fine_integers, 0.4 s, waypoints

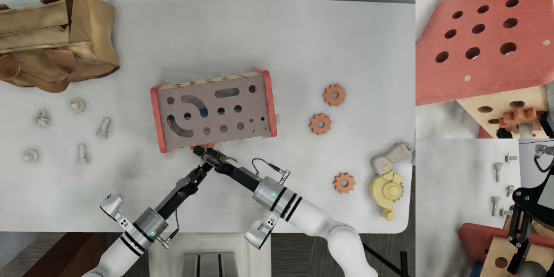R 365 10 120, 46 80 -38, 12 37 92, 48. L 331 13 126, 65 -67 -35, 18 -32 93, 25. Camera 489 4 858, -13 0 -99, 0 -100 0
36513,1000,12021,5148,23042,15192,4819,33112,1287,12613,18634,6596,5724,2482

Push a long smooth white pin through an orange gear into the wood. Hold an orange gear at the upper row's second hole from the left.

36508,998,12029,5130,23049,15195,3774,33354,1377,12519,18658,6553,5815,1264
